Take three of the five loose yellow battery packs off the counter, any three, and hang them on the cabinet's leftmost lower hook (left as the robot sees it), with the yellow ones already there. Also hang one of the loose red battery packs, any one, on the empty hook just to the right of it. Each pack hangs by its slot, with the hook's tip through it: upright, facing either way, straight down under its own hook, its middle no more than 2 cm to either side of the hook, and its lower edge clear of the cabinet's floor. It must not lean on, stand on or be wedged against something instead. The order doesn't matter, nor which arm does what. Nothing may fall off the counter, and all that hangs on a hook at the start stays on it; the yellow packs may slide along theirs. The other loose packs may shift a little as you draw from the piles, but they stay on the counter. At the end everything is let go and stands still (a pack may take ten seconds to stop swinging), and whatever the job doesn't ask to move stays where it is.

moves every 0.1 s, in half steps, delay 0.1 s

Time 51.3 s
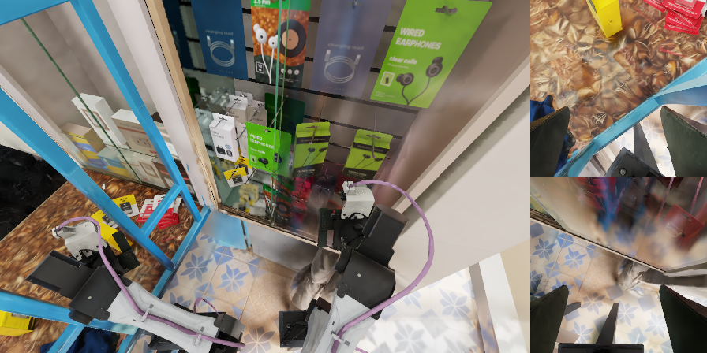C551 R545642321497554584600502502087 L390655302452560563582507556086

L429488542492524503500
L440486538495522505500
L444494550494526503500
L445494562497532504500
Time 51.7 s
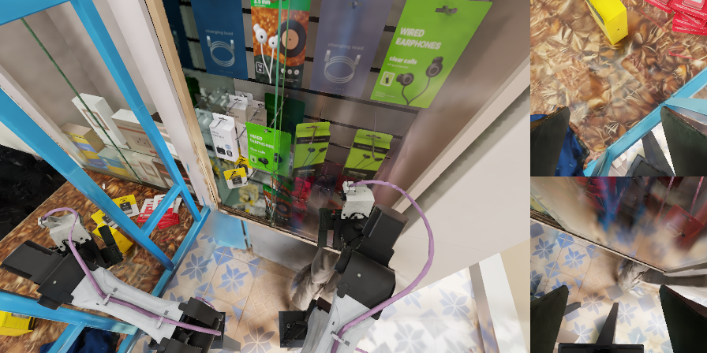C551 R545642321497554584600502502087 L380656307458565563587507550086

L441490572499536504500
L446496580501538504500
L449504585500540502500
L451502589503540504500
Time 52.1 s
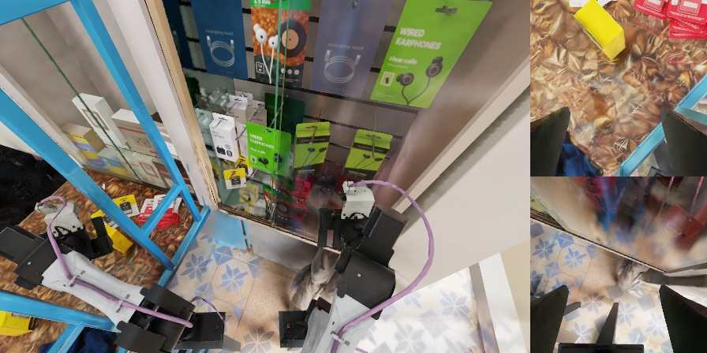C551 R545642321497554584600502502087 L371657316470568567593505536086

L464496567503532506500
L469502569505532505500
L468504579507534505500
L462512594506538503500
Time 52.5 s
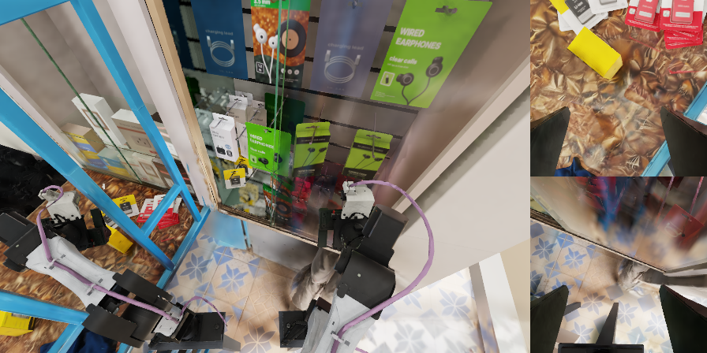C551 R545642321497554584600502502087 L366659326481568571597505522086

L471512574504530503500
L475514574506532503500
L474512582509534505500
L470520595511538505500
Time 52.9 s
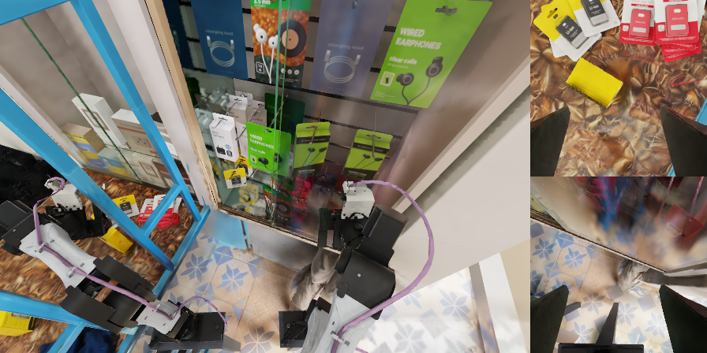C551 R545642321497554584600502502087 L361662336491567573600503509086

L478522576508530503500
L480522575510530503500
L479522583513532504500
L478530596513538504500
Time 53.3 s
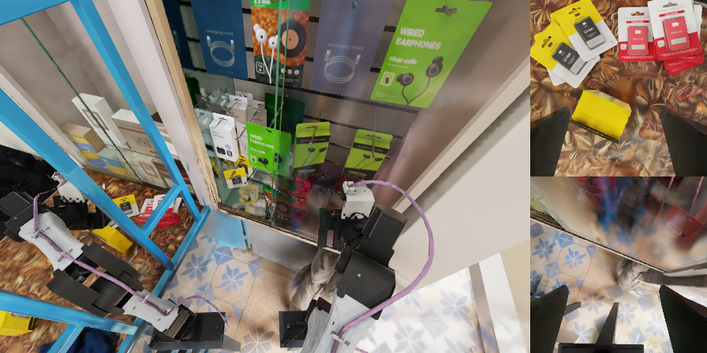C551 R545642321497554584600502502087 L357666347501565576600503496086

L486530576510530503500
L487534572510530503500
L486534576513532504500
L483544589515536504500
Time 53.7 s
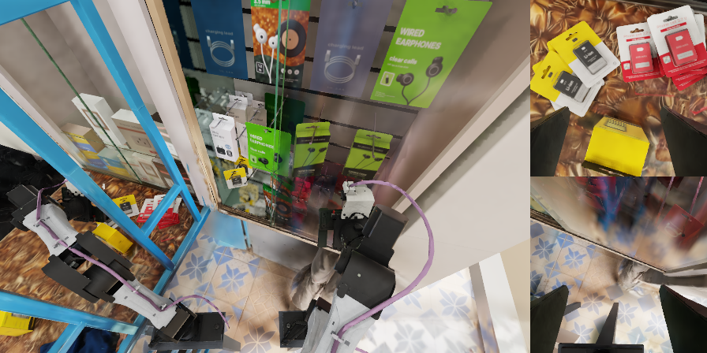C551 R545642321497554584600502502087 L354670357511562578599504483086

L495544571510530503500
L496550565512528500500
L493550569514528502500
L488560578517532504500
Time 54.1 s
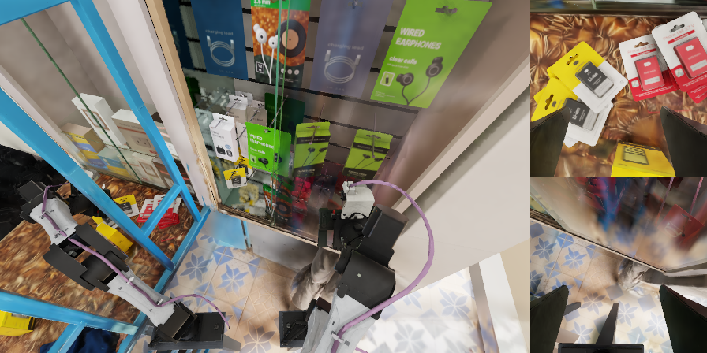C551 R545642321497554584600502502087 L351677366520559578596505472086

L496554563514526502500
L495562555514526502500
L489562552517524504500
L485572554519526504500
